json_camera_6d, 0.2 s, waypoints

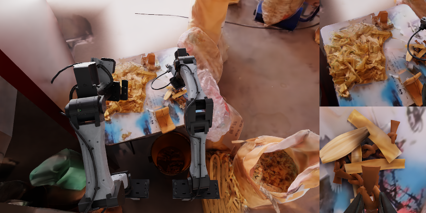R 105 -108 1047, -2 30 95, 84 -51 18, 16. L -172 -83 702, 8 -37 92, 99 10 -5, 98. Camera 974, 0 -48 -88
{"right": {"position": [0.105, -0.108, 1.047], "rotation": [-0.539, -0.807, 0.239, 0.842, -0.510, 0.177], "gripper": 0.016}, "left": {"position": [-0.172, -0.083, 0.702], "rotation": [0.071, -0.922, -0.380, 0.994, 0.098, -0.050], "gripper": 0.098}}

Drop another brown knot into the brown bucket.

{"right": {"position": [0.103, -0.071, 1.019], "rotation": [-0.617, -0.751, 0.233, 0.786, -0.580, 0.212], "gripper": 0.012}, "left": {"position": [-0.172, -0.082, 0.702], "rotation": [0.068, -0.928, -0.367, 0.994, 0.094, -0.053], "gripper": 0.098}}
